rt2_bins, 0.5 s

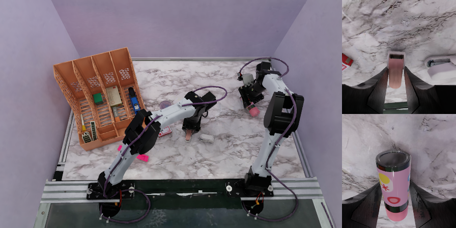R 427 -378 22, 21 10 -97, 40 -92 -1, 45. L 265 -53 37, 15 -2 -99, -23 -97 -2, 26. Camera -146 58 961, 48 -2 -88, -2 -100 2

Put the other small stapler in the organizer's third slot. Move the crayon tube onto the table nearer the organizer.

0 128 186 149 129 129 129 255 134 182 158 117 111 134 255
